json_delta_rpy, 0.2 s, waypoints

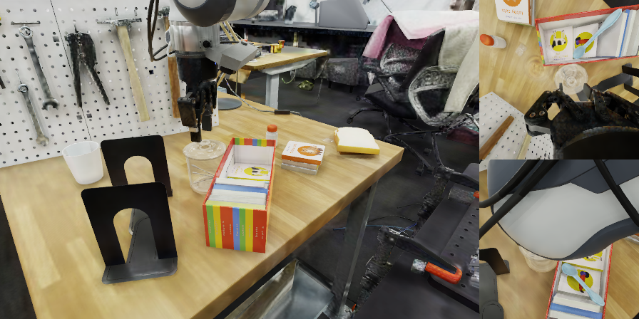R 592 208 137, 1 0 -100, -53 85 0, 55. Camera 120 523 382, 65 -58 -49, -67 -74 -1

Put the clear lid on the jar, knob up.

{"arm": {"position": {"x": -5.3, "y": -1.6, "z": 59.3}, "rotation": {"roll": -0.3, "pitch": 0.8, "yaw": 0.0}, "grip": 0.61}}
